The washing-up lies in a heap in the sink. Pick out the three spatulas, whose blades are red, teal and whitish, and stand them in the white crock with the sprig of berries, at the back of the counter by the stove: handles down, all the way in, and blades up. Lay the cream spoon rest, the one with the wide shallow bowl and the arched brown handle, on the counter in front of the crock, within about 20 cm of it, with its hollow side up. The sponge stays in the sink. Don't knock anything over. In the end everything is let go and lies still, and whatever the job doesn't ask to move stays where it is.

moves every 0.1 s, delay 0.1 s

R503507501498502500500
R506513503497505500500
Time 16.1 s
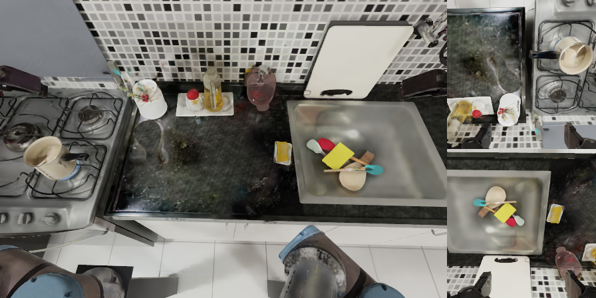C561 R589585327504587548400503503087 L395588334502589545400499505088

R515532507493511501494
R522549510489518501494
R531569514485524503487
R537583516482529504487
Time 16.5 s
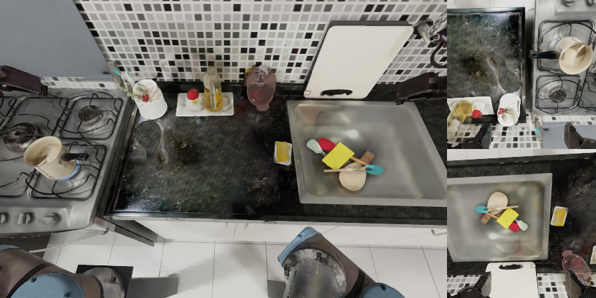C561 R592592328507590543401502511085 L395588334502589545400499505088

R540592518480532506485
R542597519479534507487
R543599519479535509486
R543601519479536510488
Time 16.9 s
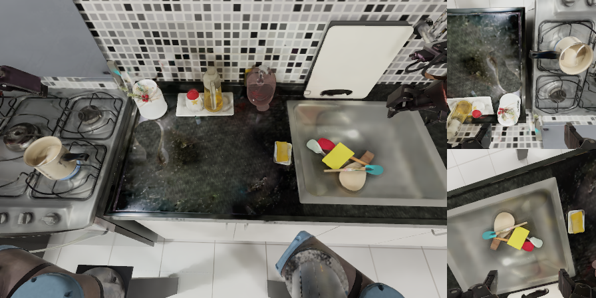C561 R602613332511596526407501536072 L395588334502589545400499505088

R543601519480536512486
R542601519481536513488
R542601519482536514486
R543600520483536515488
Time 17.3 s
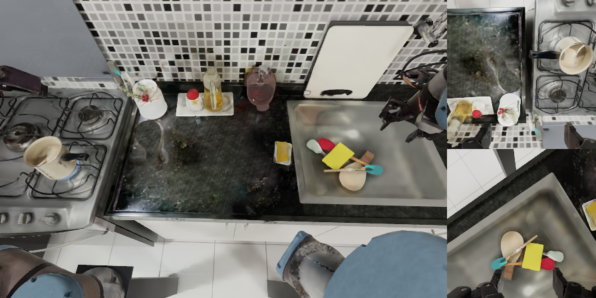C561 R612637337506600506421501562060 L395588334502589545400499505088

R543601520485536517486
R543601520486536518488
R543601521488536520486
R543601521489536520487
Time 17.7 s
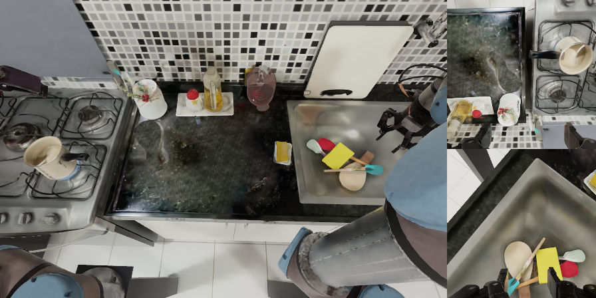C561 R623661341492599493443501582048 L395588334502589545400499505088

R543601522491536521486
R543601522492536522488
R542599521494535522486
R540597520496535522488
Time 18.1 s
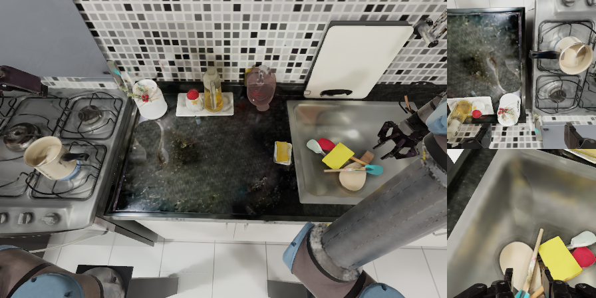C561 R633685347472595491470500595036 L395588334502589545400499505088

R531588515497526516492
R522580511499518511494
R513562507499510506500
R507548504500505503500
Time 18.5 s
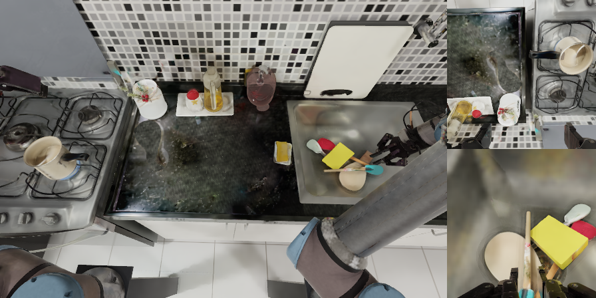C561 R641707350457590497493500600026 L395588334502589545400499505088

R504531502500503502500
R502518501
R501510501
R501505500
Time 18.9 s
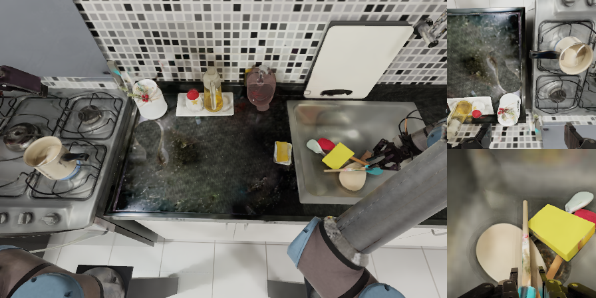C561 R642716351455589498496500600026 L395588334502589545400499505088

R501502500
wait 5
R495504500
R490508500
R486514499
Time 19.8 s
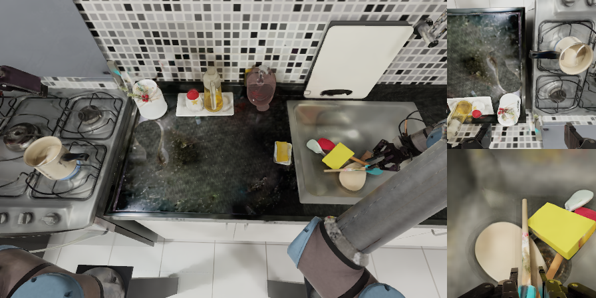C561 R642717351454589499497500600026 L395588334502589545400499505088

R483518499
R486520499
R488521499
R490521499
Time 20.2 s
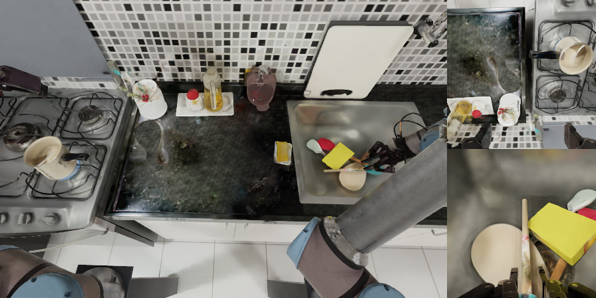C561 R639721351454589499497500600026 L395588334502589545400499505088

R491521499
R493520499
R493519499
R495514499
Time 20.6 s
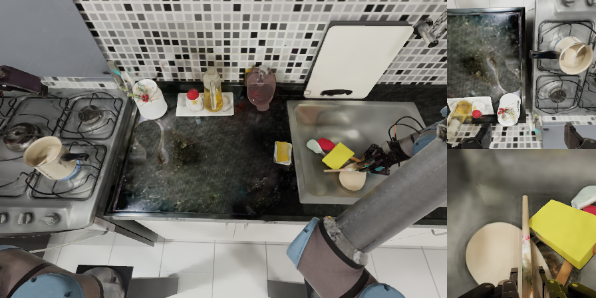C561 R638726351454589499497500600026 L395588334502589545400499505088

R496509500
R497505500500499500474
R497503500500499500474
R498501500500499500474
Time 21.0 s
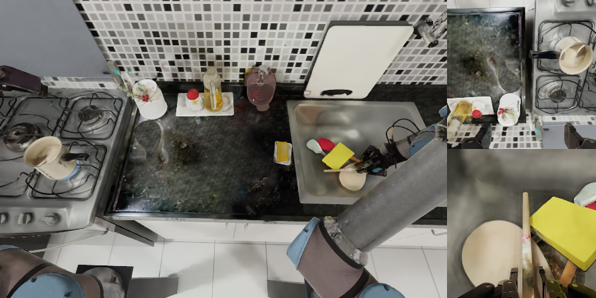C561 R637728351454589499497500600026 L395588334502589545400499505088

R498501499
R499500499500499500485
R499500499500500500487
R499500499499500500487
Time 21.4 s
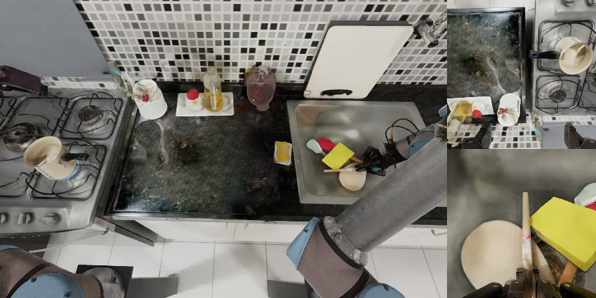C561 R637728351455589499496500600012 L395588334502589545400499505088

R499500499499500500487
hold
hold
hold
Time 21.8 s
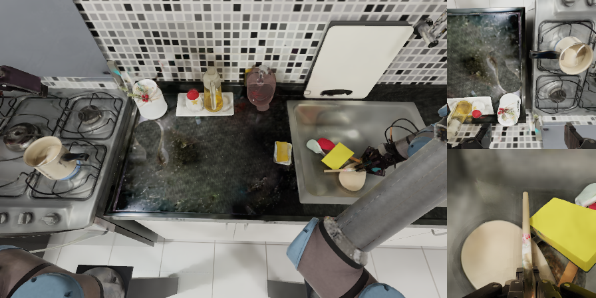C561 R636729351455589498496500600012 L395588334502589545400499505088

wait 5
R500493500
R500486500
R500470500
R501454501
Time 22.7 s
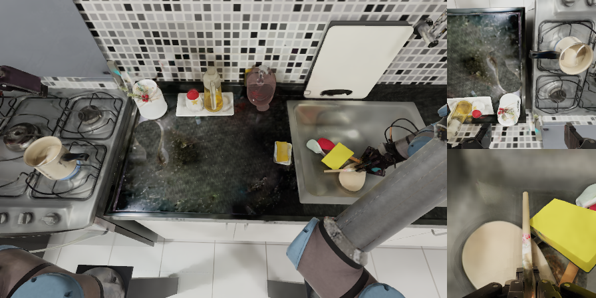C561 R636728351454589498496501600012 L395588334502589545400499505088

R489435503501496497490
R478420505501492495490
R460413509502485491490
R446411511502480489490
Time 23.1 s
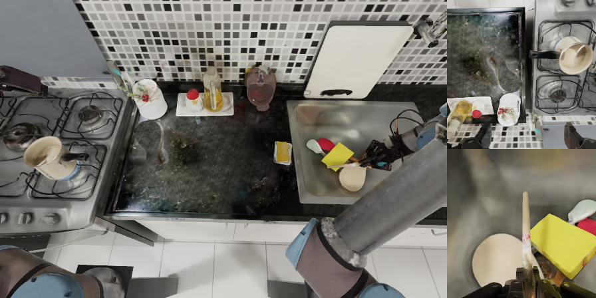C561 R634714351456590497493500600012 L395588334502589545400499505088

R436411513503476487490
R430412514504474486490
R426414515505472485490
R423416516506472485490
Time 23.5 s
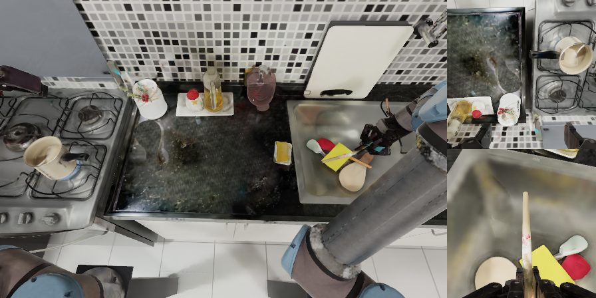C561 R620693355467594492475500597012 L395588334502589545400499505088

R419419516507471485490
R416422516508471485490
R412427516509471486490
R408431517509471486490
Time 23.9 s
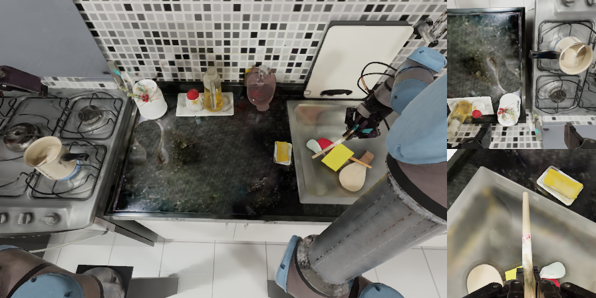C561 R601673360481598490452499588012 L395588334502589545400499505088

R405437517510471487490
R402441518511471488490
R399447518512471489490
R396452518513471489490
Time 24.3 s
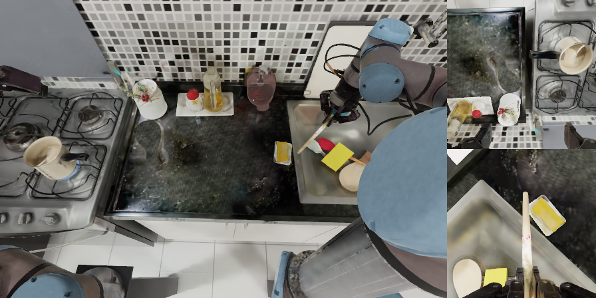C561 R578658364494600495432500573012 L395588334502589545400499505088

R394456519514471490490
R392459519514472491490
R391461519515472492490
R390462519515472493490
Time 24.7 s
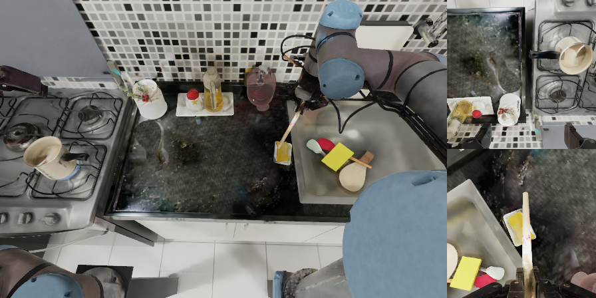C561 R553648369503600505416500554012 L395588334502589545400499505088

R390463519515472494490
R390464519516472495490
R389465519516472496490
R389464519516471496490
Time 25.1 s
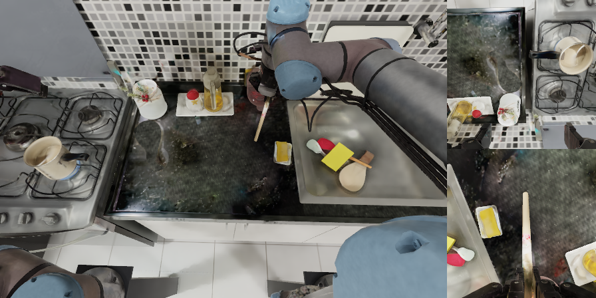C561 R527639374506598519406499533012 L395588334502589545400499505088

R389464519516471497490
R389464519516471498490
R389464519516472499490
R388464519516472500490
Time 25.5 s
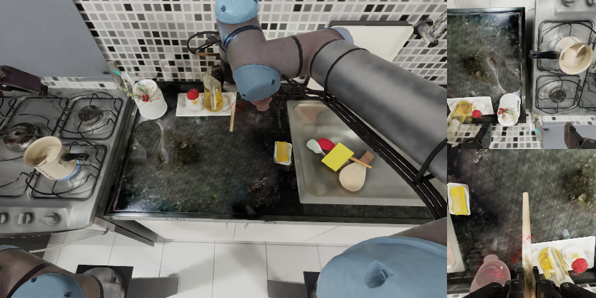C561 R500631379502595532400499509012 L395588334502589545400499505088

R388464519516472502490
R388464519516472503490
R388465520516472504490
R388466521516471504490
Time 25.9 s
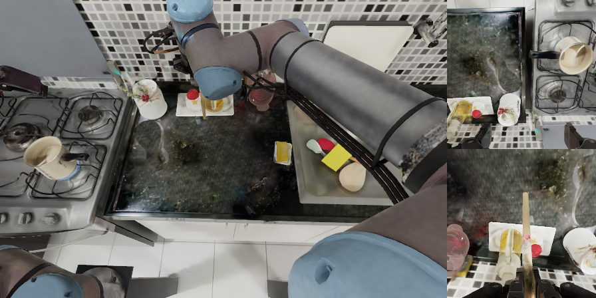C561 R473623384492589544401499485012 L395588334502589545400499505088

R389470528516471505490
R390474534516470506490
R395482545516470508490
R399489555515470509490
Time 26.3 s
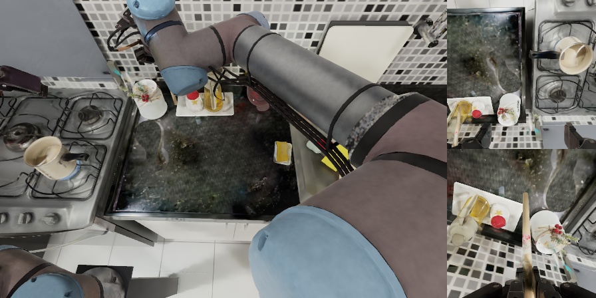C561 R450617390479583551407499464012 L395588334502589545400499505088

R406496563514471509490
R412502570513472510490
R424505566512475509490
R435506562510478508490
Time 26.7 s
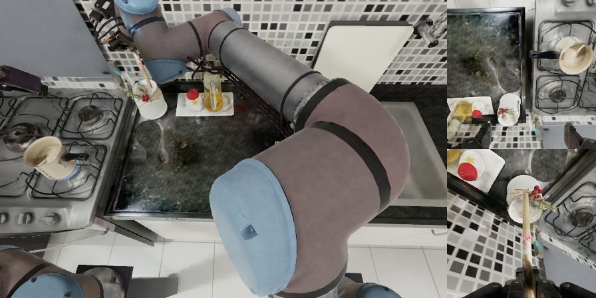C561 R423615406458574553420498440012 L395588334502589545400499505088

R451505549508483507490
R464504537506487505490
R478502524504492504490
R488501514502495502490
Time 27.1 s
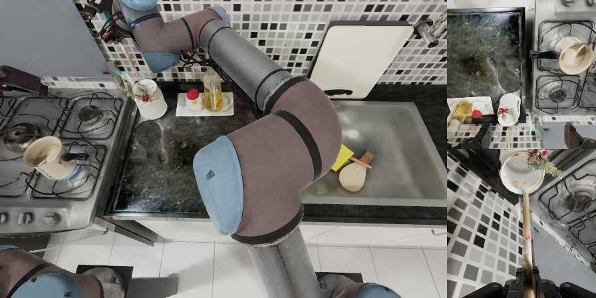C561 R410616418447568551430498429012 L395588334502589545400499505088

R494500508
R498499504
R500499503
R500499502
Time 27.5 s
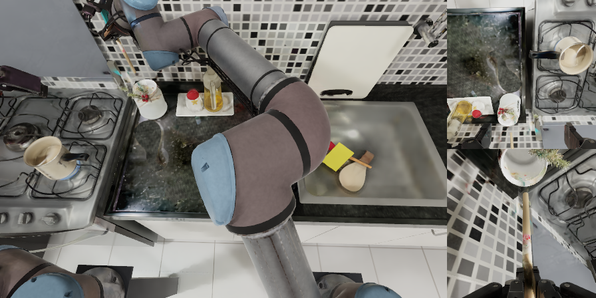C561 R407617421443566549433499426012 L395588334502589545400499505088

hold
hold
hold
hold
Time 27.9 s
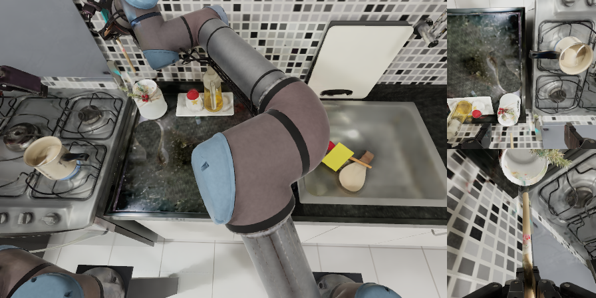C561 R407617422443566549433498425012 L395588334502589545400499505088

hold
R502508499
R503516499500500501490
R505535498500501502490
R507550498500501503490
R508563497501501503490
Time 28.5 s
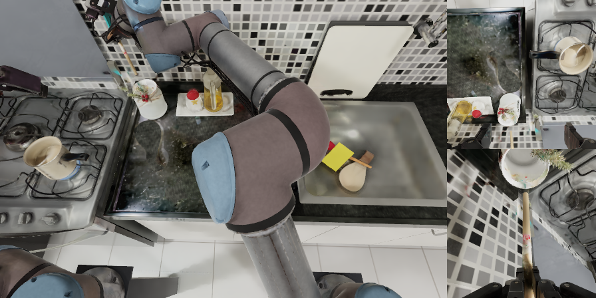C561 R408621422443566549433498426012 L395588334502589545400499505088

R508573496
R507580495
R507582494
R506578494
